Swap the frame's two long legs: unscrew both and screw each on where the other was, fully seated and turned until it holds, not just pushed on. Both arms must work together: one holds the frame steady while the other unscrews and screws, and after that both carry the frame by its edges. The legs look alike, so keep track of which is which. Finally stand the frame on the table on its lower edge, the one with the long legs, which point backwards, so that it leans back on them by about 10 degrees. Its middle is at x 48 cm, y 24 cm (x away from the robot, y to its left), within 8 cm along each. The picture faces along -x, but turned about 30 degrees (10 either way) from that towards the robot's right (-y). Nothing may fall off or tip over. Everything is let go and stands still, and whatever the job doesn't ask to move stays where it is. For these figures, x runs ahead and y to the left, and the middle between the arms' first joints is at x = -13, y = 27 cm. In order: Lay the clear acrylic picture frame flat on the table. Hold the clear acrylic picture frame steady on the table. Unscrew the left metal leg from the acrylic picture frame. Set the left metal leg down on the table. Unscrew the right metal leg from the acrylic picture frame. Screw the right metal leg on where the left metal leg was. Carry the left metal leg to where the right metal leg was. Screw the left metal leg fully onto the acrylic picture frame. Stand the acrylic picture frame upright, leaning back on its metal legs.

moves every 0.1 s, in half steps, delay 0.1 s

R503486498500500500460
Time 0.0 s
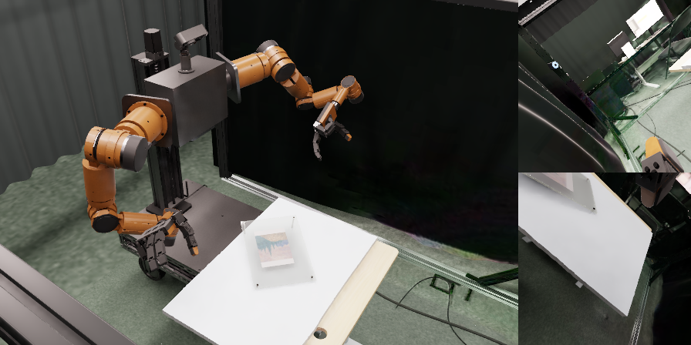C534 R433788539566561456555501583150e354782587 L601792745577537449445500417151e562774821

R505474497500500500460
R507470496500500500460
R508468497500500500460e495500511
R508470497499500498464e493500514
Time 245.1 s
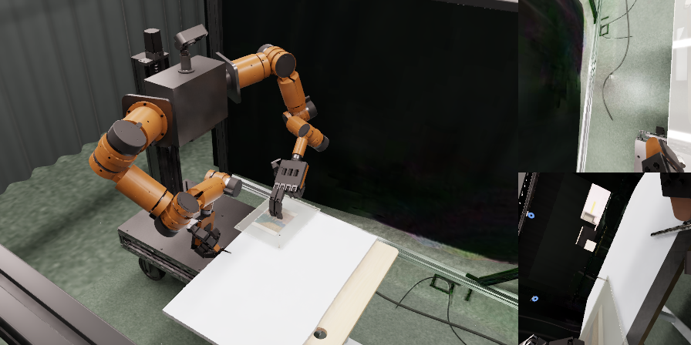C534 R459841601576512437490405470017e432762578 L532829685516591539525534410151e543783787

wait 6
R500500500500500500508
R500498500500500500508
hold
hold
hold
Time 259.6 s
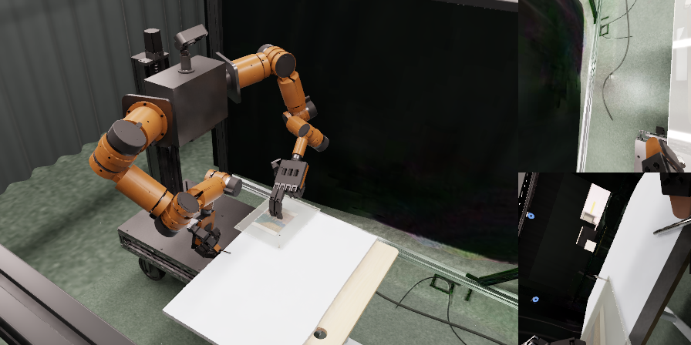C534 R459841601576512437489406469025e432762577 L532829685516591539525534410151e543783787

R501502497
R503502498
R503500498
hold
hold
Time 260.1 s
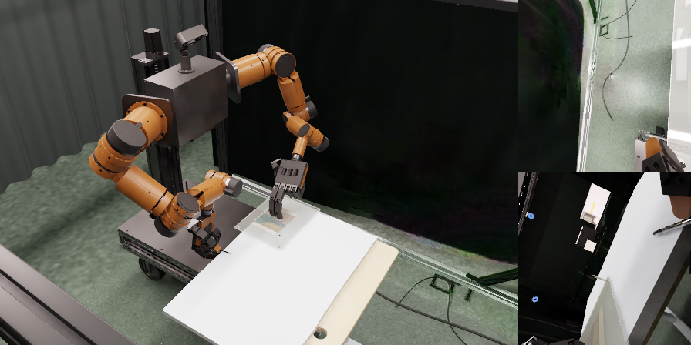C534 R459841600576512437489406469025e432762577 L532829685516591539525534410151e543783787

hold
hold
R501502497500500500488
R501502497500500500488
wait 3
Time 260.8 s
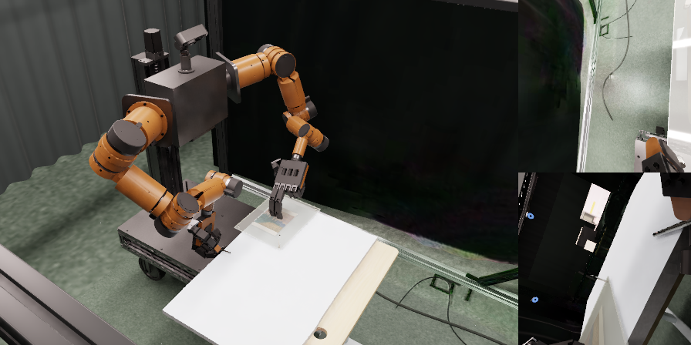C534 R459841600576512437489406469013e432762577 L532829685516591539525534410151e543783787

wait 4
R502500499
R503498498500500500495
R502498499500500500495
hold
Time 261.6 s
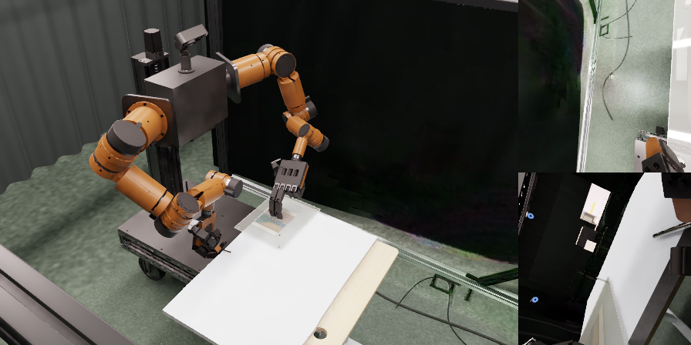C534 R460841600577512437489406469003e432762577 L532829685516591539525534410151e543783787

hold
hold
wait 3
R502500499500500500506
R502500499500500500506
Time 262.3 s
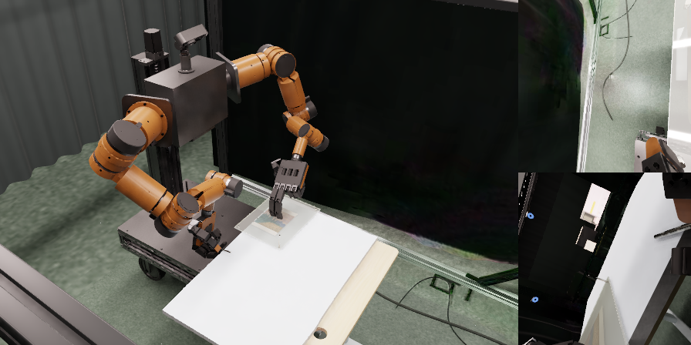C534 R460841600577512437489406469005e432762576 L532829685516591539525534410151e543783787

hold
hold
hold
R500500500500500500506
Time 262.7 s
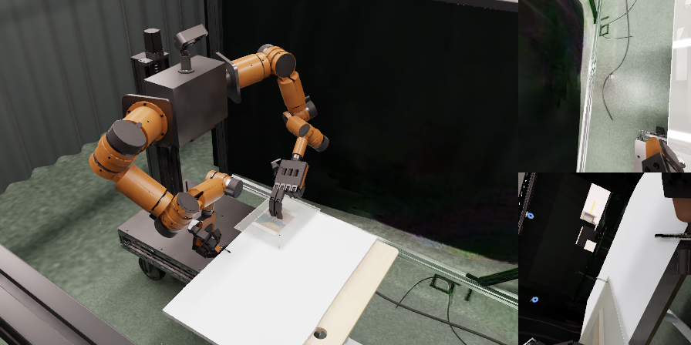C534 R460841599577512437489406469008e432762576 L532829685516591539525534410151e543783787

R500500500500500500506
hold
hold
hold
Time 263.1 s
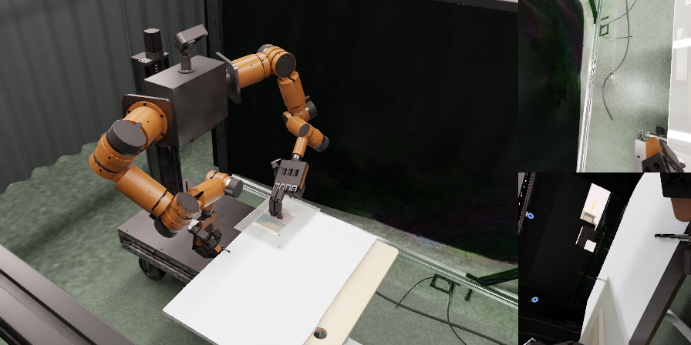C534 R460841599577512437489406469014e432762576 L532829685516591539525534410151e543783787

hold
R500500500500500500505
R500500500500500500505
hold
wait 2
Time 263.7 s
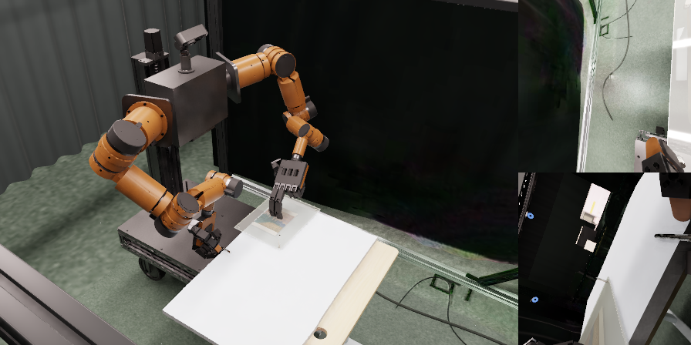C534 R460841599576512437489406469018e432762576 L532829685516591539525534410151e543783787

hold
R500502500
R500504500
R500504500
R498502501500500500505
R497500502500500500505
R495500503
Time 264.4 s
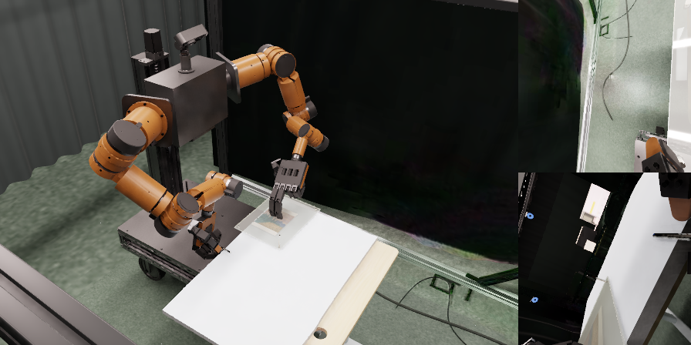C534 R460842600576512437489406469022e432762577 L532829685516591539525534410151e543783787

R494500502
R496500501
R498502501
R497500502498500501509
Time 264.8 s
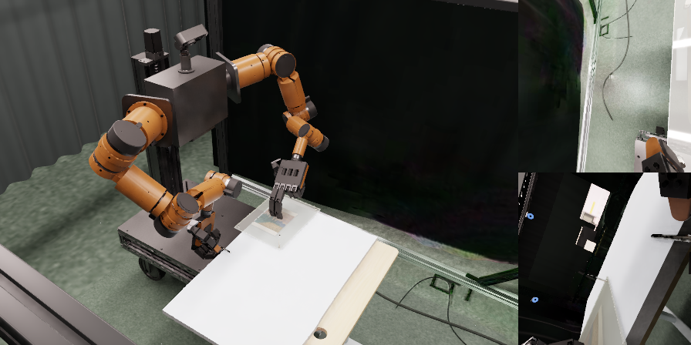C534 R459842600576512437489406469023e432762577 L532829685516591539525534410151e543783787

R495500503498500501509
R497500502
R497500502
R495500503
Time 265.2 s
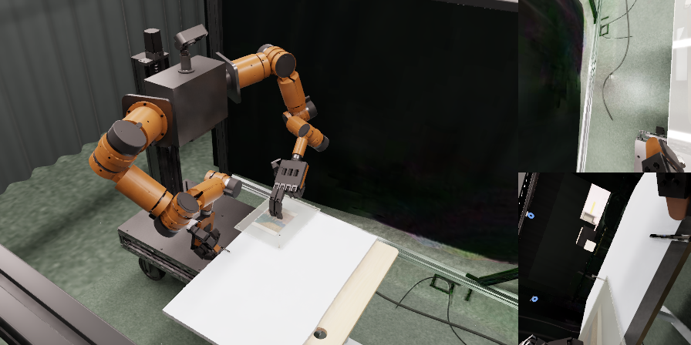C534 R458842600576512437489405469032e432762578 L532829685516591539525534410151e543783787

hold
hold
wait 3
R502502503513504494500
R503504508524506486500
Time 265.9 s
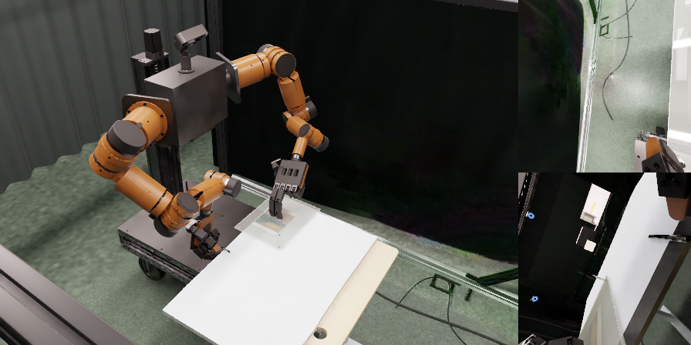C534 R458842601576513436488406467032e431763576 L532829685516591539525534410151e543783787

R502502506526508485500
R503502508526508485500
R503502508526508485500
R500500507526508485500
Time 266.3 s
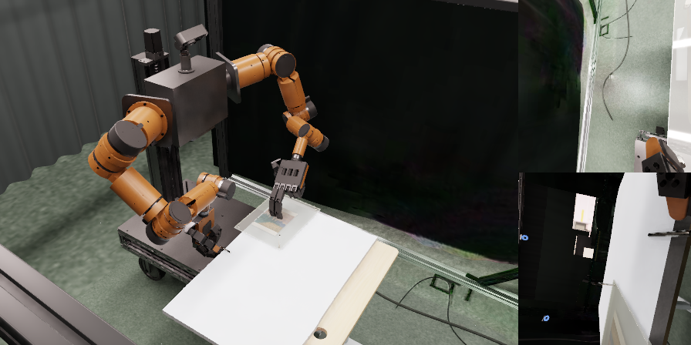C534 R459842603574517435475417450032e425763565 L532829685516591539525534410151e543783787

R500500507526508485500e470494445
R502500506526508485500e467492448
R502498503524508486500
R501498504524508486500
